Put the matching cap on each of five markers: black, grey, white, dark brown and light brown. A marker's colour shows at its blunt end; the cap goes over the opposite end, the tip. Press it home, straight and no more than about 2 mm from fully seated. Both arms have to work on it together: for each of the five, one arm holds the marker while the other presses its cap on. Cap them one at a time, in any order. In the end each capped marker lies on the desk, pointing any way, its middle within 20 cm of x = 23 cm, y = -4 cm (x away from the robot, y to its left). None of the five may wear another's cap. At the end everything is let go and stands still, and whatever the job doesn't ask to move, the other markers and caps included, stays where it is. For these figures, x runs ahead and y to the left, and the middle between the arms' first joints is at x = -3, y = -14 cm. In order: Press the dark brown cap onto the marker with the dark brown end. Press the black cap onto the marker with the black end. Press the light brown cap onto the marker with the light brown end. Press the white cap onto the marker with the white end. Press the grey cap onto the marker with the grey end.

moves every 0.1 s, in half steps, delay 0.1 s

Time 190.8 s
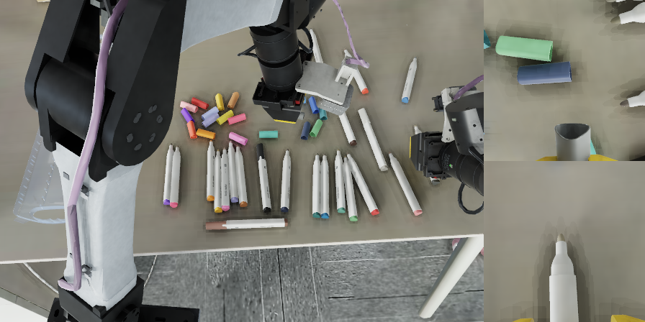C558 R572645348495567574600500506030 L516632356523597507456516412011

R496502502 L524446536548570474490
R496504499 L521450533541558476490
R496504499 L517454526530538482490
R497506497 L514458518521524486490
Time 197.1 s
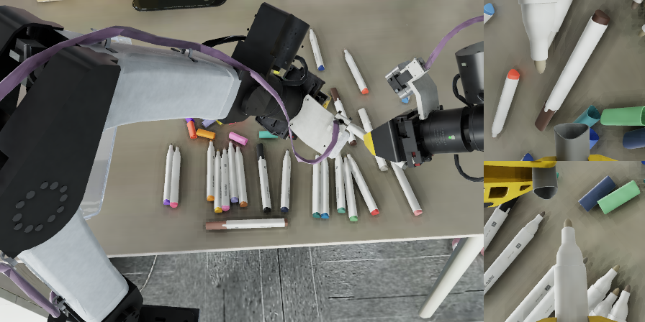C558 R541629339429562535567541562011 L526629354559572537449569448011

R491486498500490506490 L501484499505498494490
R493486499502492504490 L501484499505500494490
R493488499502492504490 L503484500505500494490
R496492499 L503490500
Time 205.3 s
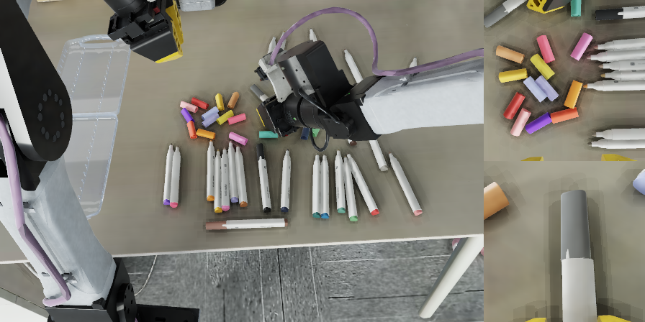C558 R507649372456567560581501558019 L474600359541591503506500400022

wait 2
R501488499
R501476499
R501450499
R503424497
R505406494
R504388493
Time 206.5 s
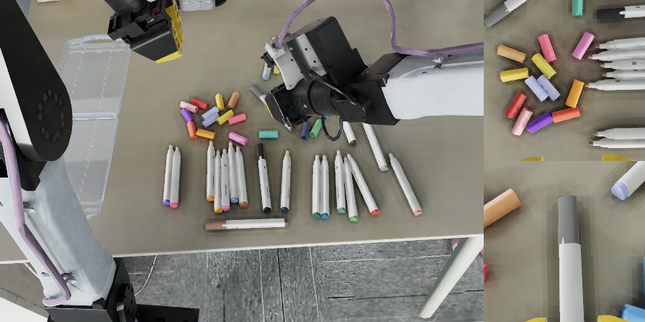C558 R512635365458570558581500558019 L474600359541591503506501400022

R550388421507500507500
R541398437506502508500
R527428462506502508500
R517456478503504506500
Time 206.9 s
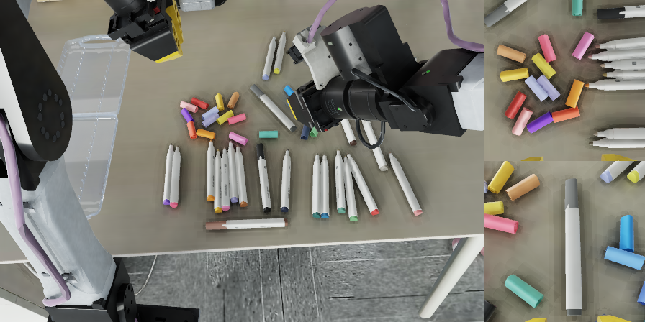C558 R519622354456567560580500560019 L474600359541591503506501400022

R508474488
R504478493
R501474496502502507500
R501472496502502507500
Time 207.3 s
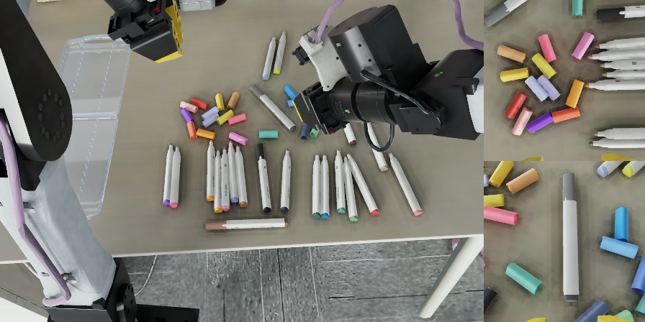C558 R520622353457568559581499559019 L474600359541591503506501400022

R501470496502502507500
R500472497502502507500
R499476499503502506500
R499486499
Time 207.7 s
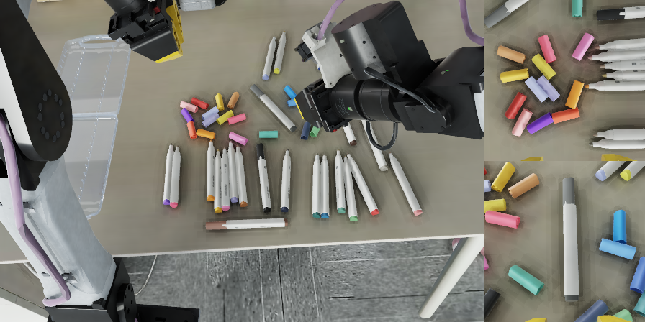C558 R520619353456566560581500558019 L474600359541591503506501400022

hold
hold
hold
hold
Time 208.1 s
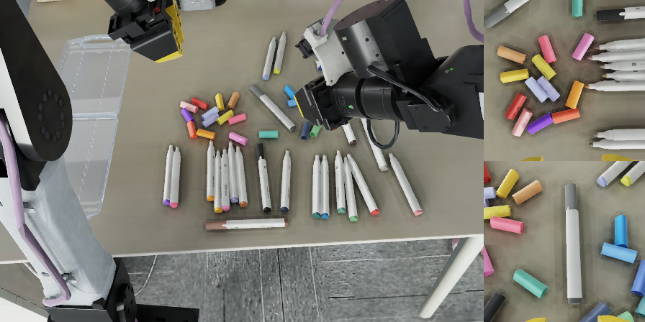C558 R520618353456566561581501558019 L474600359541591503506501400022

hold
hold
hold
hold
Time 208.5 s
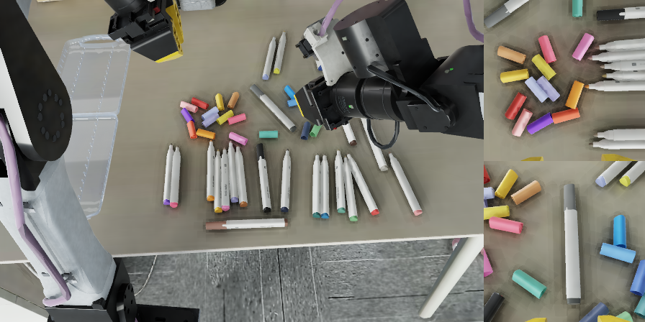C558 R520618353456566561581501558019 L474600359541591503506501400022

hold
hold
hold
hold
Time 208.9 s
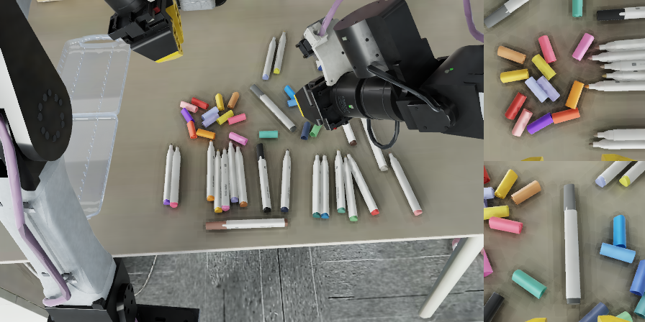C558 R520618353456566561581501558019 L474600359541591503506501400022

hold
hold
hold
hold
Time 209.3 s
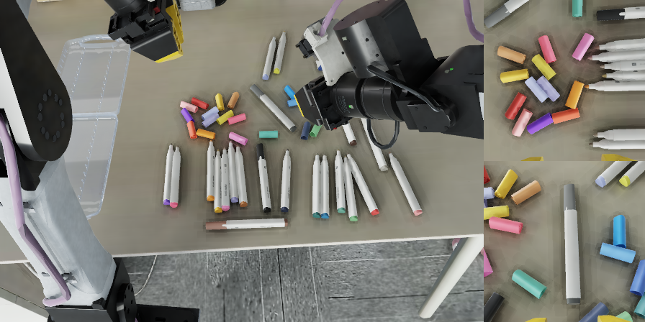C558 R520618353456566561581501558019 L474600359541591503506501400022

done
